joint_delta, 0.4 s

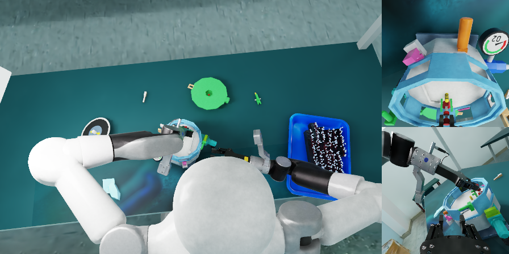R joints 41 70 -92 -111 87 -23 34, 301 -55 179, 32 95 1, 78 -26 -57, 34. L joints -104 35 119 -114 45 -18 -49, 425 52 156, 44 -21 -87, 44 90 0, 12. Camera 8 51 1260, 36 -2 -93, -9 -100 -1

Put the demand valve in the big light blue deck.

R500500500500500500500501 L511495505505510509503488
